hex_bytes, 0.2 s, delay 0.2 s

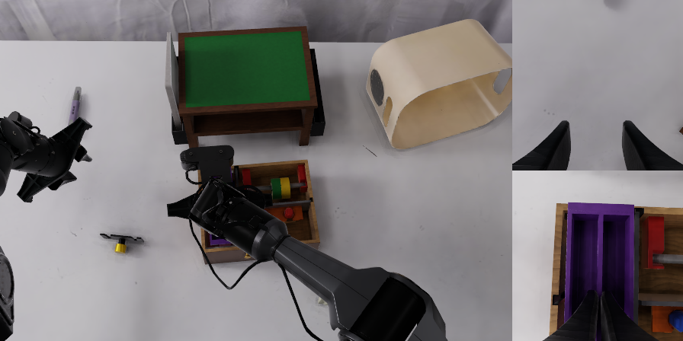R -60 881 381, -5 91 42, 99 0 11, 3. L -316 879 453, 20 92 33, 64 -38 67, 36. Camera 972, 0 89 45, 100 0 0

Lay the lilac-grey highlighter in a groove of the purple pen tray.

7FC802813800800800FFF8FE8498A181886E94B9F9
